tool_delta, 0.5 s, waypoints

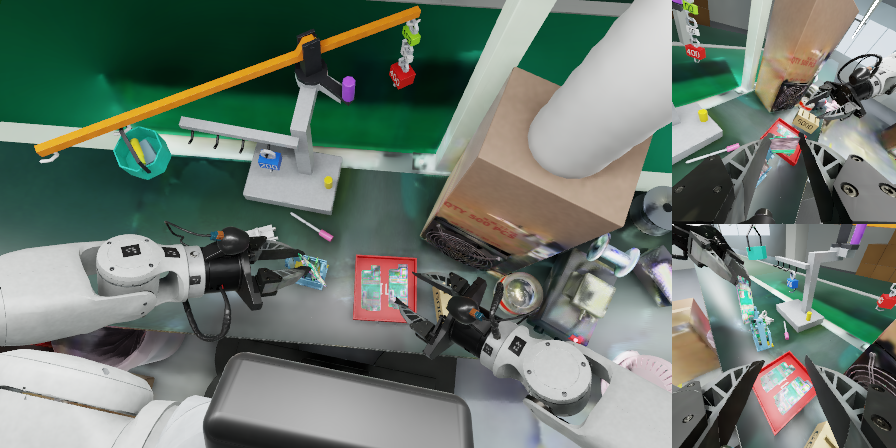R 124 753 103, -66 53 54, 64 2 77, 57. L -57 711 143, 87 46 18, 38 -39 -84, 38. Camera 907, 0 96 28, 100 0 0

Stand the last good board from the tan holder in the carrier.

R502504499500500498501 L516486482469460576462
